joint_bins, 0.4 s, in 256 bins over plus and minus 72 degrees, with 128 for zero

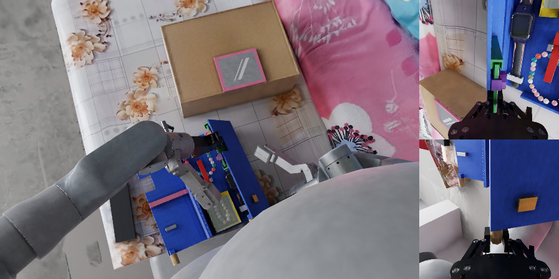R joints -1 53 -52 -112 103 45 -20, 141 -62 123, -15 66 -74, 7 -74 -67, 17. L joints -51 30 92 -86 42 -20 -32, 347 -39 120, 6 -58 -81, -8 81 -58, 5. Camera 130 51 1026, 25 -8 -96, -31 -95 0

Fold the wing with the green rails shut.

128 128 128 128 128 128 128 0 128 128 128 128 128 128 129 61
